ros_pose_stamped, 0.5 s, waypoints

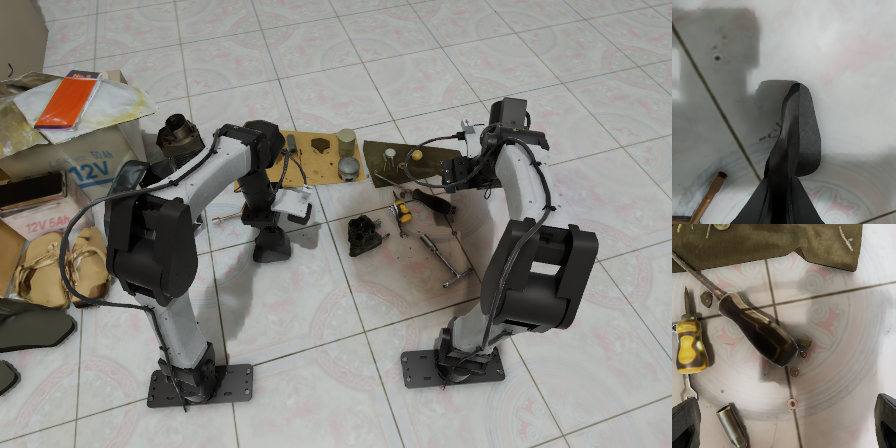R 352 -321 164, 46 2 -89, 6 -100 0, 87. L 301 103 107, -6 -9 -99, -98 18 5, 9. Camera -165 -9 835, 53 -3 -84, -7 -100 -1
right_pose: {position: {x: 0.3517, y: -0.3215, z: 0.1640}, orientation: {x: -0.971, y: -0.027, z: -0.236, w: 0.005}}
right_gripper: {position: 0.0867}
left_pose: {position: {x: 0.3010, y: 0.1026, z: 0.1067}, orientation: {x: 0.642, y: -0.765, z: 0.015, w: 0.054}}
left_gripper: {position: 0.0087}

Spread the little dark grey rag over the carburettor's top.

right_gripper: {position: 0.0880}
left_pose: {position: {x: 0.2797, y: 0.0167, z: 0.1473}, orientation: {x: 0.598, y: -0.797, z: 0.080, w: 0.035}}
left_gripper: {position: 0.0000}
